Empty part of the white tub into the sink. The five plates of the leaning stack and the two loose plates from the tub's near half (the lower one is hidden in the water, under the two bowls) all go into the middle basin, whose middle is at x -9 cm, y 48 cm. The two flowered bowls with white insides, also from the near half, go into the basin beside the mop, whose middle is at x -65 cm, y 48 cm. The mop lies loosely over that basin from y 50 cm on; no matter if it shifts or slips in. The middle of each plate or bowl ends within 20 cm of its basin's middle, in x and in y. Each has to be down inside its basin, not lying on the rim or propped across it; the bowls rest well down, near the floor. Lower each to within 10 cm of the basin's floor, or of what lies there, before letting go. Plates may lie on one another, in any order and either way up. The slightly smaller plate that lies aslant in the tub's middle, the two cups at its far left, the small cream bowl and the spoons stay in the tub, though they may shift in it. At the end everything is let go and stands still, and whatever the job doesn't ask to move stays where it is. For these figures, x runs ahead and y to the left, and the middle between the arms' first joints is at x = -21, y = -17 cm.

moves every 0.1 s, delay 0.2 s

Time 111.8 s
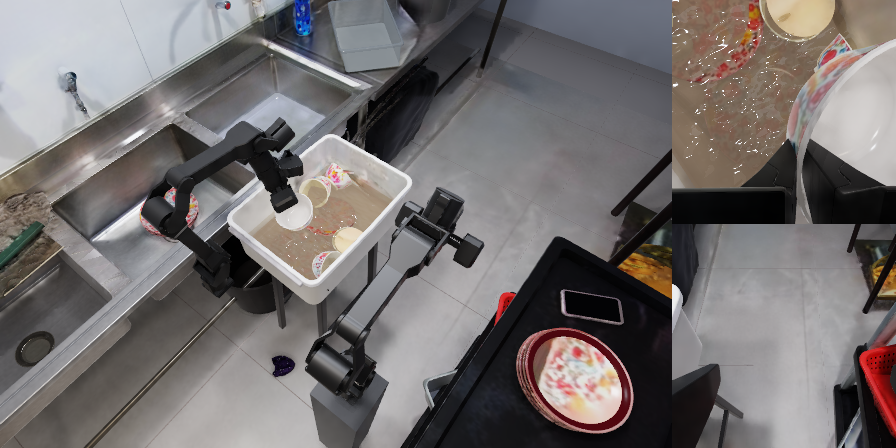C555 R557692381547564561579501438087 L464721421532594493534482408000

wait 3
L499500501
L497500505500496500499
L493500511499492500499
L489500518499487501500
L485501523499483502499
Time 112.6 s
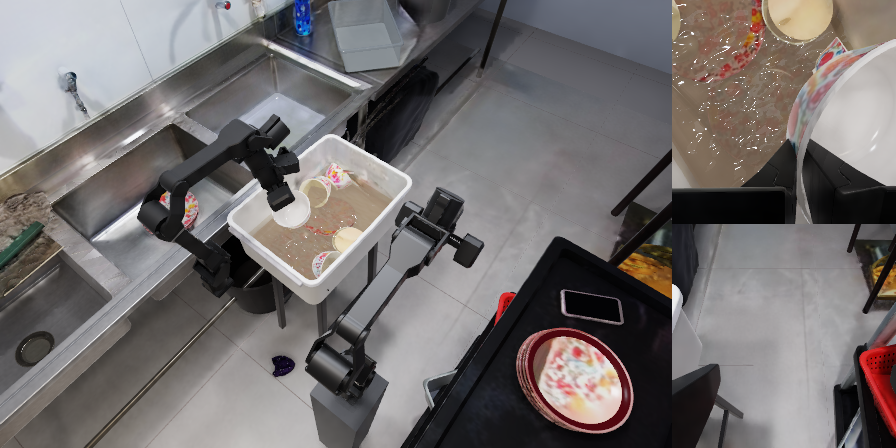C555 R557692381547564561579501438087 L462717421534594496537483409000

L480501527499479502499
L474502531498475502499
L469502534498471502499
L462502535498468502499
L456502535498465502499
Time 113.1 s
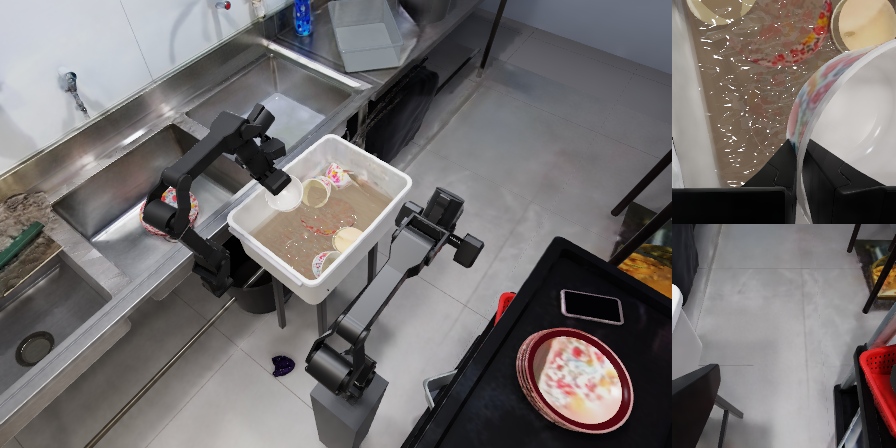C555 R557692381547564561579501438087 L453718434531595505567482428000

L449502534498463501499
L442502531498460501499
L435503526498458501499
L428503521498456502499
L423503515498455501499
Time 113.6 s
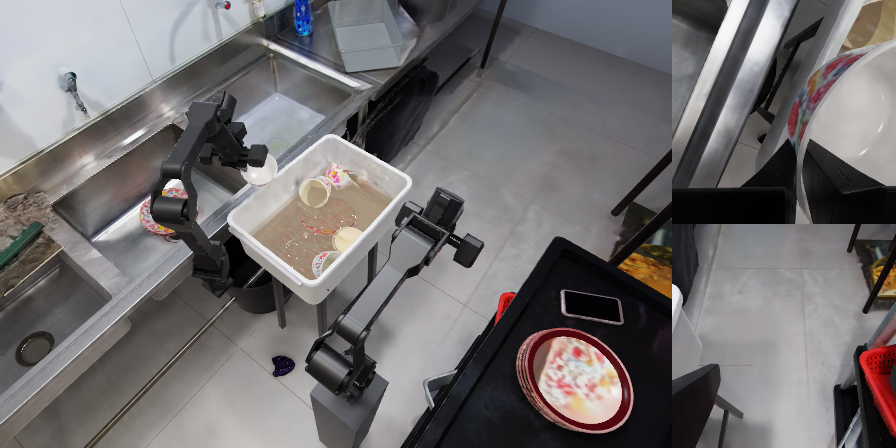C555 R557692381547564561579501438087 L432719450522596517596483476000

L419502507499454501500
L417503497499453501499
L415503487499452501499
L415503478499452501499
L417503469499451501499
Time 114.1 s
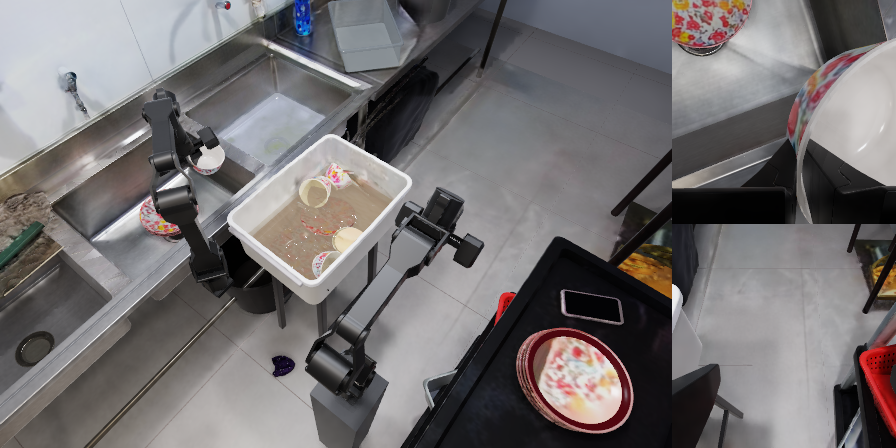C555 R557692381547564561579501438087 L389721457500597523579486559000

L420504459500451501499
L424503450500452502499
L431504442500453502499
L438503436501454502499
L446503432501455502499
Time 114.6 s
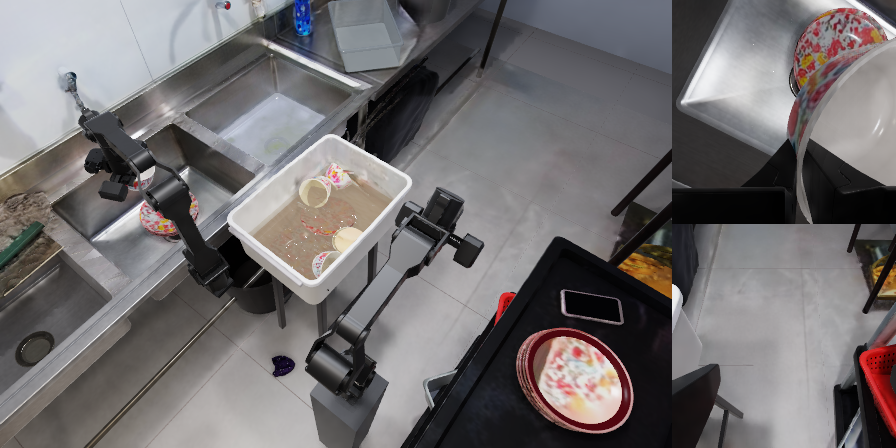C555 R557692381547564561579501438087 L348723438481597513508488599000

L454503429500457503499
L462503427500459503500
L470503426500461503499
L478502428500464503499
L485502433500467503499
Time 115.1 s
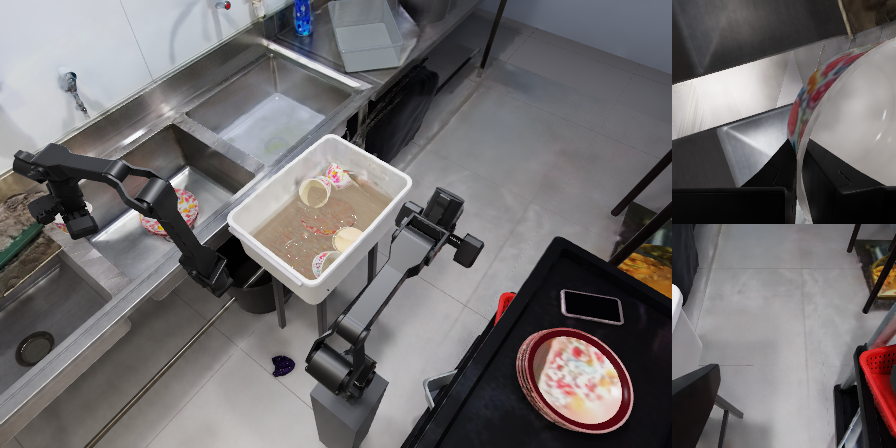C555 R557692381547564561579501438087 L323725404473596495438487577000

L490502437500469503499
L495502443500473503499
L499502450499477502499
L500502458499481502499
L501501467499484502499
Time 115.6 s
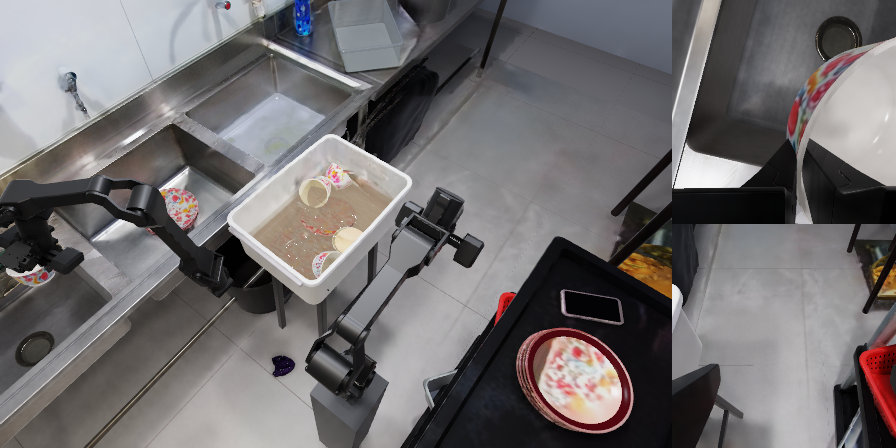C555 R557692381547564561579501438087 L316726372476595480407483534000

L502501476500488501499
L501500487500494501499
L501500495
hold
hold
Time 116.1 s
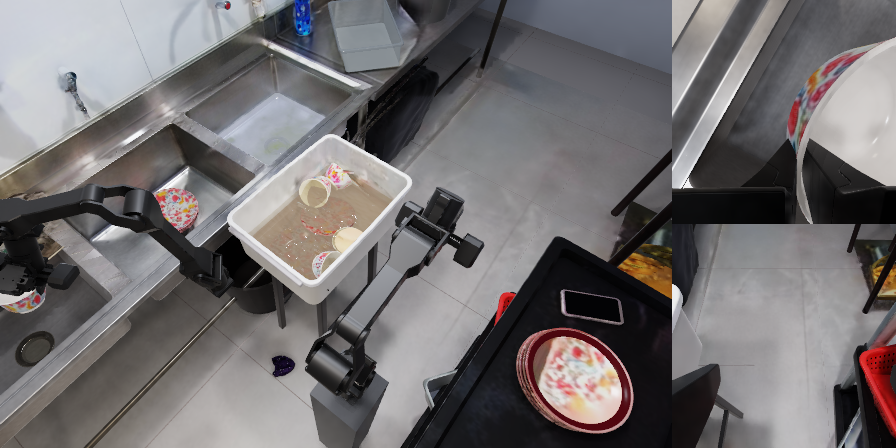C555 R557692381547564561579501438087 L316727359478594474403482514000

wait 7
L497502499500499500499
L488508496501496501499
L475518493503492502499
L465528490504489503499
L456537487505487505499
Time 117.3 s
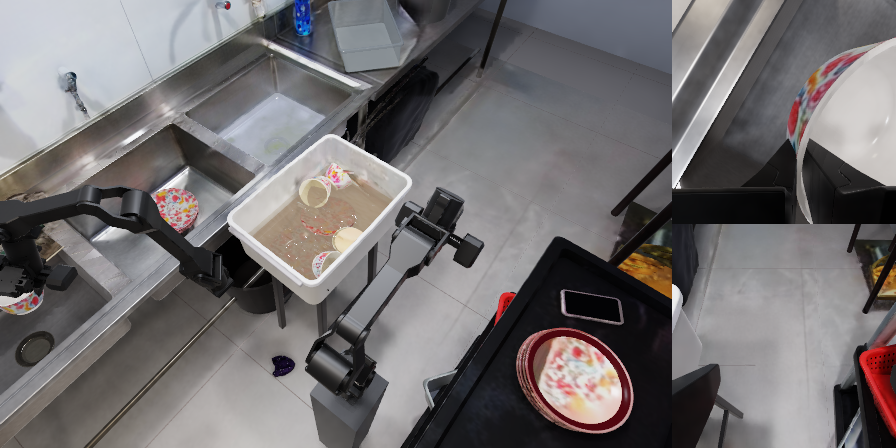C555 R557692381547564561579501438087 L313729359478594474403481511000

L452547484505485506499
L451557482506482506499
L452565481507481506499
L457571481507481506499
L462574481506481506499
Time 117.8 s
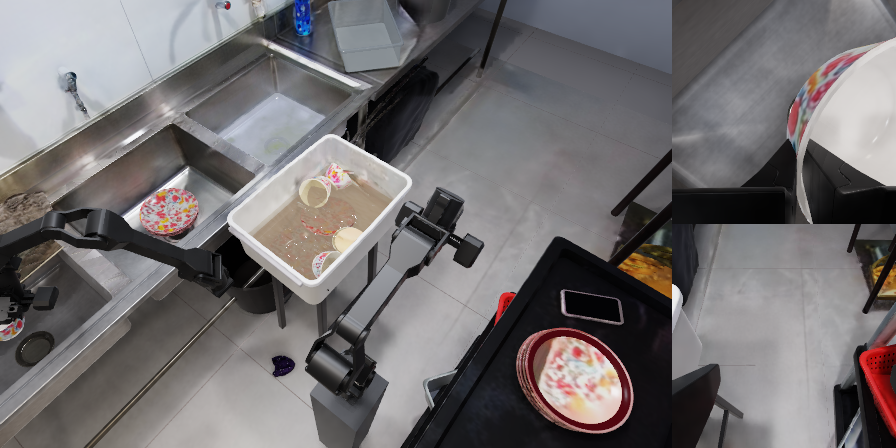C555 R557692381547564561579501438087 L291753352477595477405473484000

L470576482506482506500
L478573484506483505499
L484566486506485505499
L490555488504488504499
L494541492503491503499
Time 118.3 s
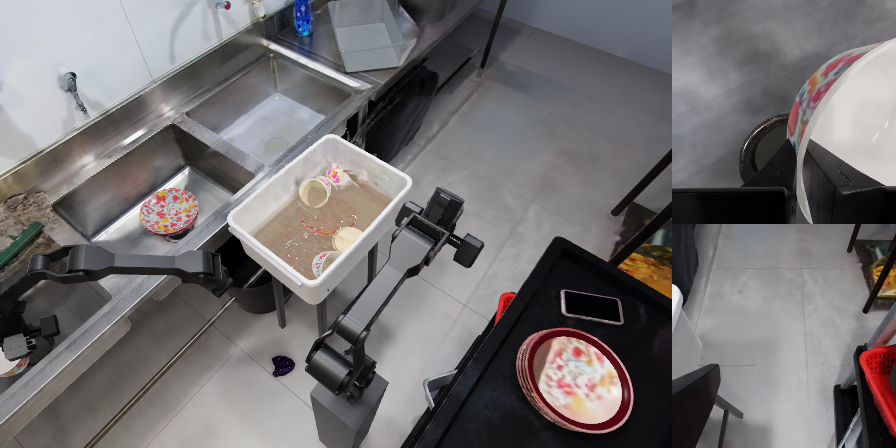C555 R557692381547564561579501438087 L276790343476595479418469453000

L497525496502494502499
L499509499501497501499
hold
hold
hold
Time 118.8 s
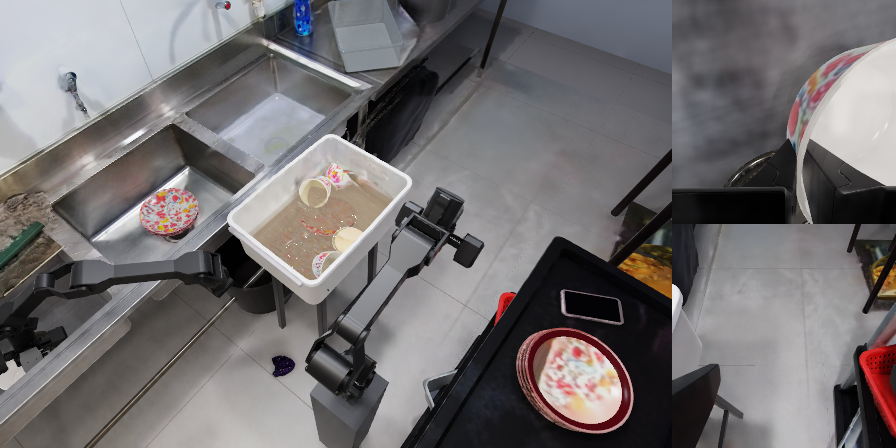C555 R557692381547564561579501438087 L275805341476595480425468442000

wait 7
L500503499
L499506500
L500508500
L500508500
L500507500
L500507500
L500505500
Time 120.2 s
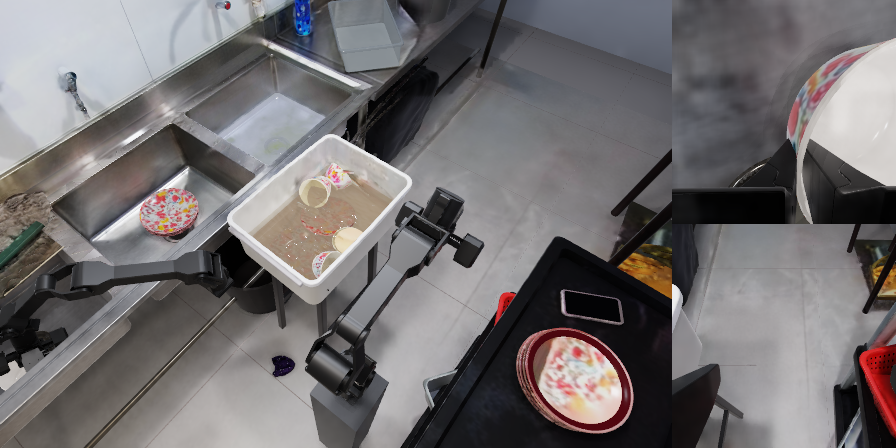C555 R557692381547564561579501438087 L274808341475595480425468442000

L500503499
L500502500
hold
L500501501500501500514
L500501500500501500514
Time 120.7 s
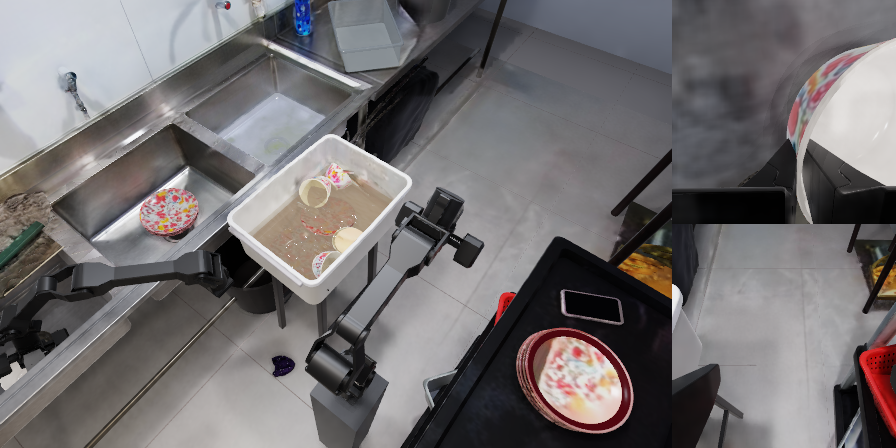C555 R557692381547564561579501438087 L274810341475595480425468442000

L500501500500500500512
hold
hold
hold
hold
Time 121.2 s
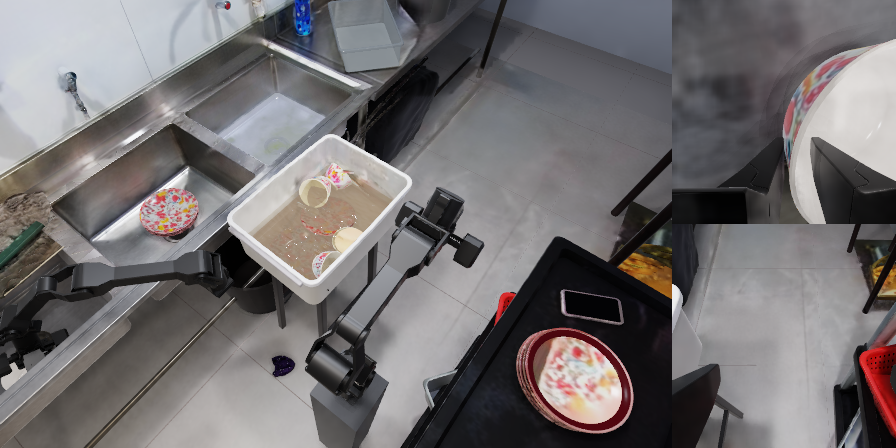C555 R557692381547564561579501438087 L274810341475595480425468442014

L500499500500500500516
L501499500500500500516
L501495501500500500511
L502492502
L503488503500500500508
L504488503500500500505
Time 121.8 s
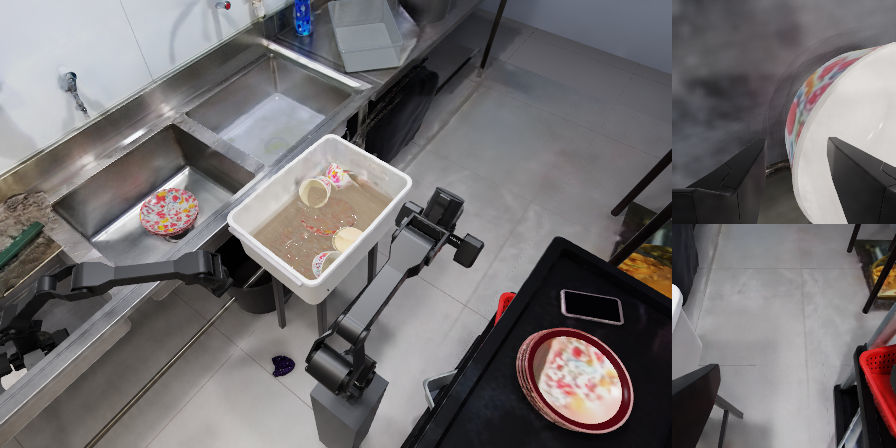C555 R557692381547564561579501438087 L275809341475595480425468442033

L504487503500500500509
L504486502500500500505
L502492502
L501497501
hold
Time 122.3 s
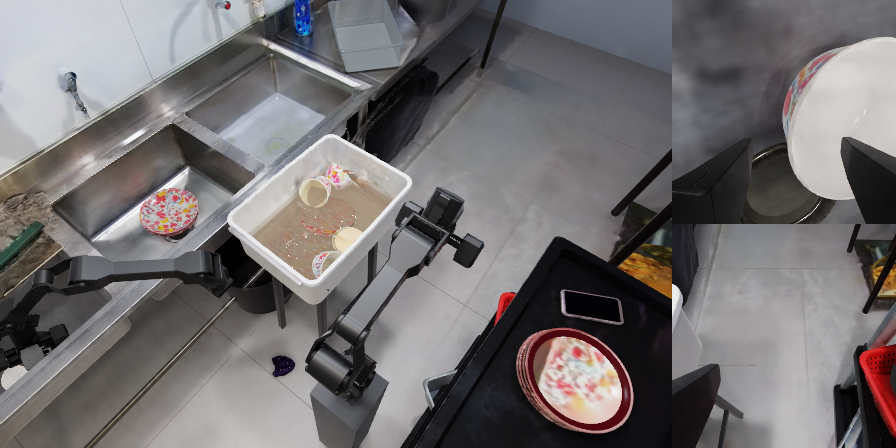C555 R557692381547564561579501438087 L276803342475595480425468442045

hold
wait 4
L501496503501502499500
L505484514502506497500
L513469527504510494500
L522455539505515491500
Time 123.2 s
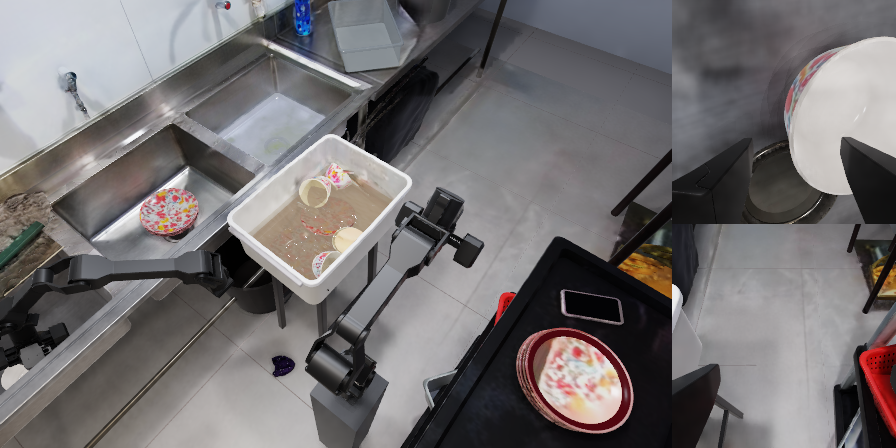C555 R557692381547564561579501438087 L277801343476595481424469443045

L532445548506519488500
L543438553508522487500
L553434555509523486500
L561435553509523486500
L565440548509521487500
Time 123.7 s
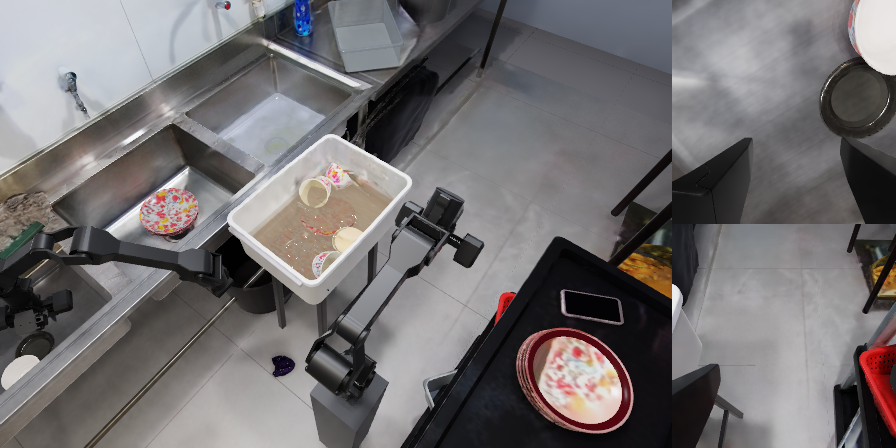C555 R557692381547564561579501438087 L292775365490599497406489467045

L565446542509519489500
L559456534508516490500
L547467524506512493500
L528481514504508496500
L511493505502503498500
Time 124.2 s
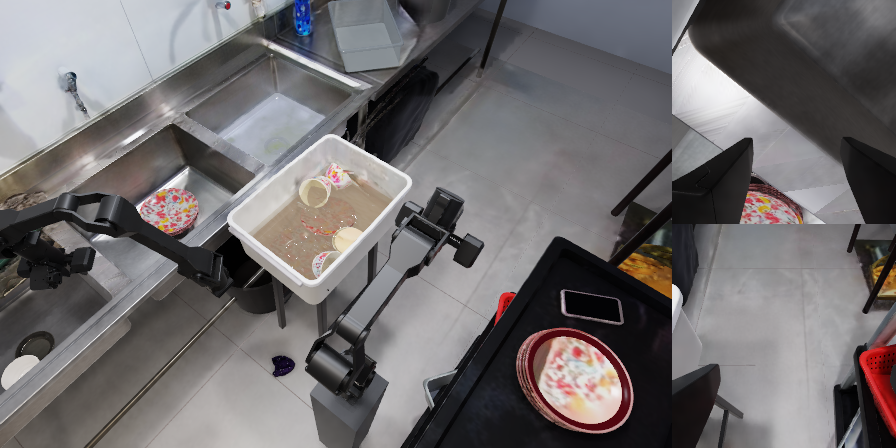C555 R557692381547564561579501438087 L322746385511599511401511499045

L502499501
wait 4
L500499502
L501499507500503500500
L502499514500508501500
L502498521500512502500
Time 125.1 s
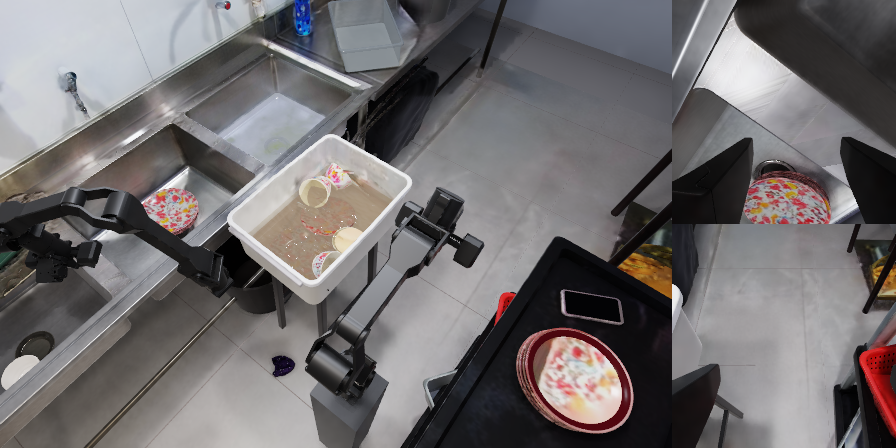C555 R557692381547564561579501438087 L327743388514598513401514504045

L504497528500515502500
L506496535501517502500
L509495540501521503500
L512496544501524503500
L517495548500527503500
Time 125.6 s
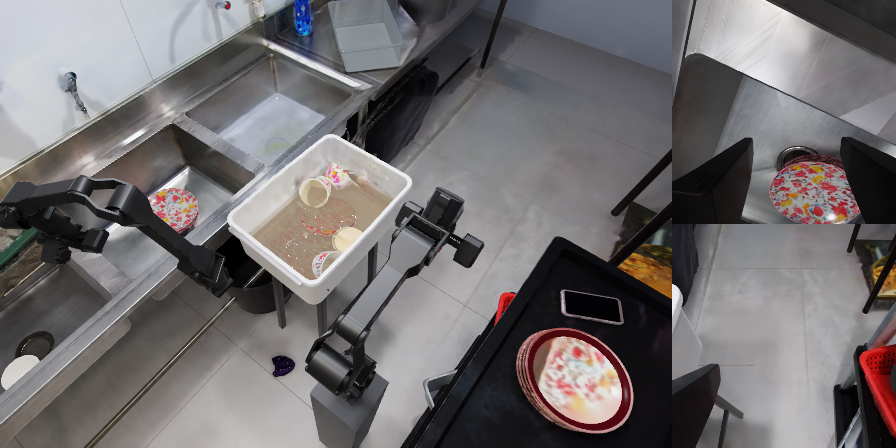C555 R557692381547564561579501438087 L330741401514598511405511528045

L522495552500529503500
L527494554501531504500
L533493555502534504500
L539493555502536504500
L546493553502537504500
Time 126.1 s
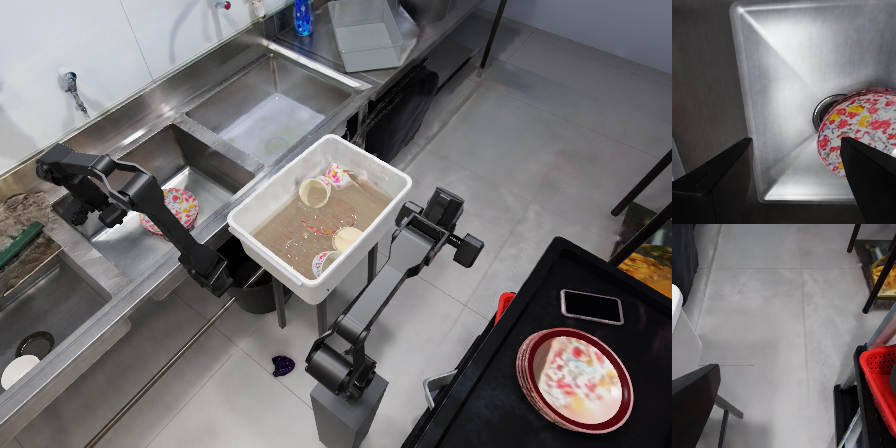C555 R557692381547564561579501438087 L341739426512599506429504571045

L552493551502538504500
L558493548502539503500
L563492543503541503500
L568492537503542504500
L572492530504542504500
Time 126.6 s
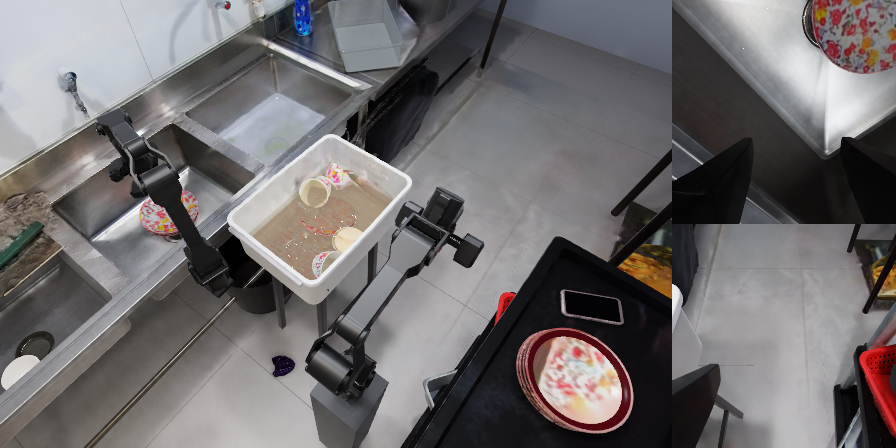C555 R557692381547564561579501438087 L367735452509600504488497599045

L575493524504542503500
L575493516504541503500
L576492509504542503500
L576492501504541503500
L575493493504541503500
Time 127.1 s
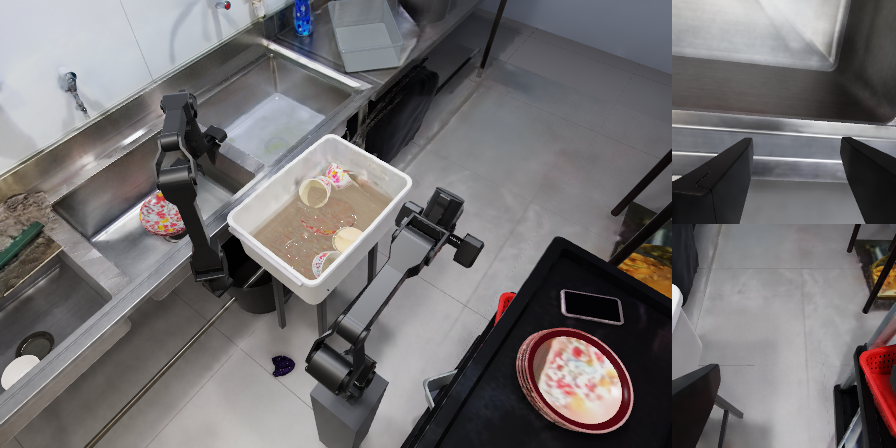C555 R557692381547564561579501438087 L404731463507600505558492581045

L572494487504540502500
L568494482504539502500
L564493476505537501500
L559494472504536501500
L553494469504534501500
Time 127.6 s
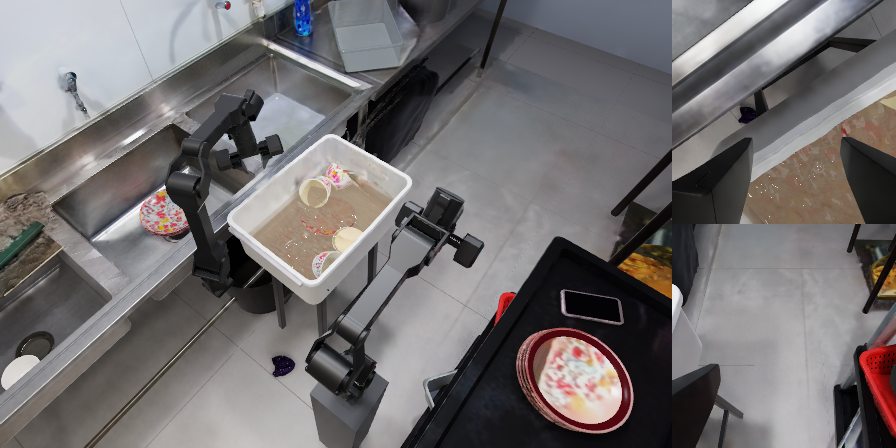C555 R557692381547564561579501438087 L437728458508599507595490529045

L548495468504532501500
L542495466504530501500
L537496467504528500500
L531496468503526500500
L526497470503522500500
